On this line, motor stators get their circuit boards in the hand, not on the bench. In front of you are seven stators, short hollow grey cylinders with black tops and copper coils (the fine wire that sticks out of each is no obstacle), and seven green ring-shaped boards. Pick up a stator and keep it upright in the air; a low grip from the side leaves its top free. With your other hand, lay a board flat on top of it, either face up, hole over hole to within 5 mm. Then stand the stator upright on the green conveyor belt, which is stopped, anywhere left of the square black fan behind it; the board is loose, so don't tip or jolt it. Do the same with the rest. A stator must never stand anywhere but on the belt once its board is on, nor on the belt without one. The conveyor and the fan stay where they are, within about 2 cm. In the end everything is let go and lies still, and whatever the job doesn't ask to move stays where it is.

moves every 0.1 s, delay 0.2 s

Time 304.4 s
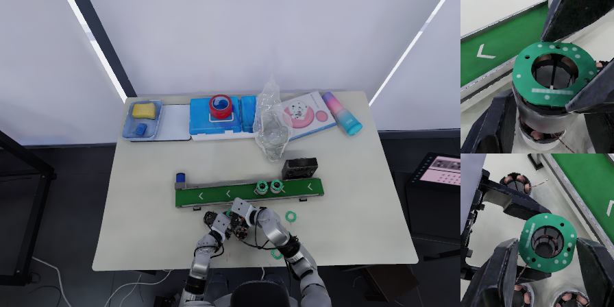C562 R501744317435571528540501591040e556720273 L501753320552544573582498443043e469733241

R505492498500500500511
R509485496
R527485489
R541489482
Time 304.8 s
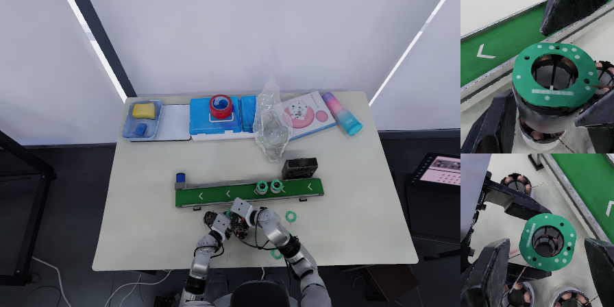C562 R501743317435571528540501592053e557720273 L501753320552544573582498443043e469733241

R554504478500502501500 L502500508
R556513478 L505500516500501500490
R558519482501502502500 L510502530499502500490
R557519486503502503500 L513504539498503500490
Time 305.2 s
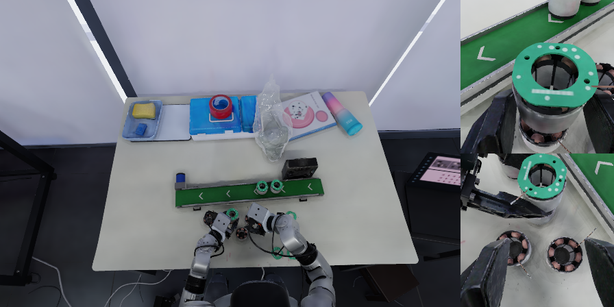C562 R518743311437572528542501591053e569721267 L502752321553543573582498442043e470733243

R557521487503503503500 L518505544498503501490
R560523488503503502500 L521508544498503501490
R557521490503503501500 L525509538498503501490
R554519491503503501500 L527510533498503501490
